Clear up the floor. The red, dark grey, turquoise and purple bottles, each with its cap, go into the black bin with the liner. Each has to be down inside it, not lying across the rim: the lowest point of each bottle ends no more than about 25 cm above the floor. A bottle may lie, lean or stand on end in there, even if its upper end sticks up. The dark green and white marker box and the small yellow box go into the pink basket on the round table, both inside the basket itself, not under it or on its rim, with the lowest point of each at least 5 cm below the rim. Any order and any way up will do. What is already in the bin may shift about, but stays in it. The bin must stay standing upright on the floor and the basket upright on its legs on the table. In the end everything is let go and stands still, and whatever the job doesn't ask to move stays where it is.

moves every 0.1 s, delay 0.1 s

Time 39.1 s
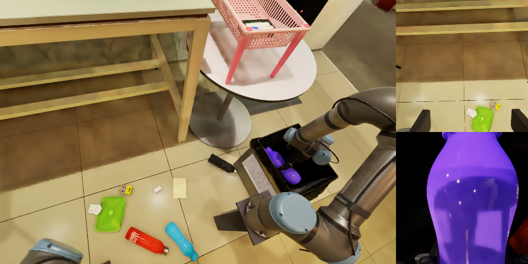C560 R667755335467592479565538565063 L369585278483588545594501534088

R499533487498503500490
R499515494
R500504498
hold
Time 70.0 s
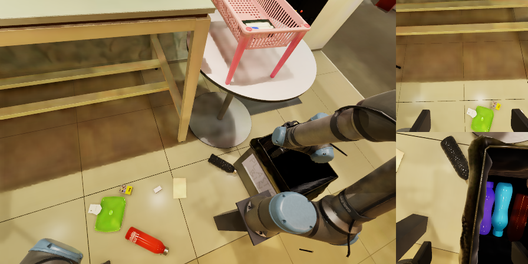C560 R639710340492600496585509552088 L369585278483588545594501534088

R495496498
hold
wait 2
R496502502
R483507508499500501500
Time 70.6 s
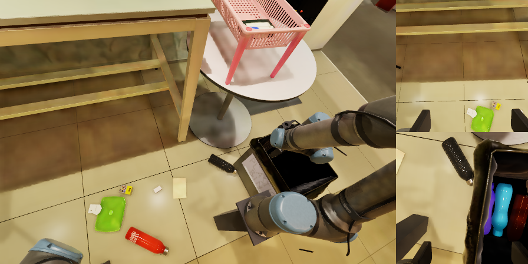C560 R636708340493600496585508553088 L369585278483588545594501534088

R463514514499499503500
R442521519499498504500
R425526518499497505500
R411530512498497505500
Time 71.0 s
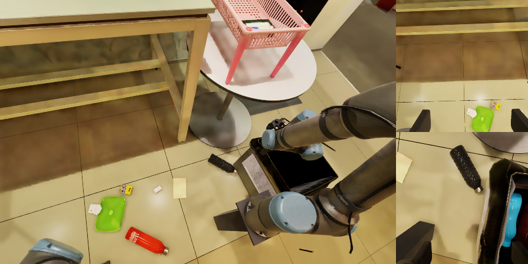C560 R622713345490599495583511554088 L369585278483588545594501534088

R403532501496497505500
R400532489495497505500
R402531478494496504500
R408529468493496504500
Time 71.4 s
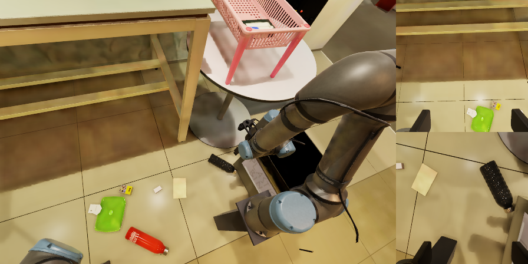C560 R588724345484598491580518557088 L369585278483588545594501534088

R419526460493496502500
R433522457493497502500
R447517458494497501500
R462513466494498500500
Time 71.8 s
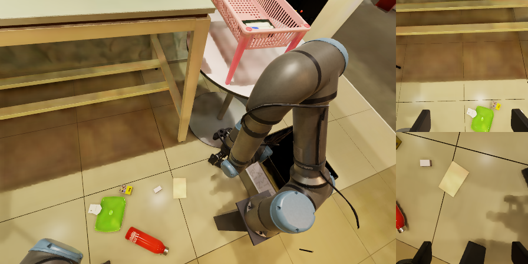C560 R560733331482597482577525559088 L369585278483588545594501534088

R478508477496499500500
R491504489
R498501496
hold
